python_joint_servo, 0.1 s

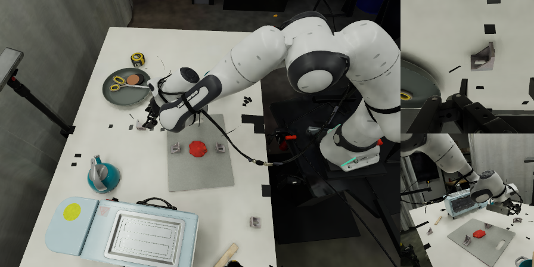R joints -14 50 4 -93 40 180 -46, 775 -202 99, 58 -7 -81, 11 99 -1, 75. Camera 585 343 930, -4 -48 -88, -100 8 0
arm.servo_j([-0.248, 0.876, 0.071, -1.626, 0.701, 3.145, -0.802])
arm.gripper.move(0.075)

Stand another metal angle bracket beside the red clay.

arm.servo_j([-0.229, 1.040, 0.018, -1.394, 0.667, 3.065, -0.750])
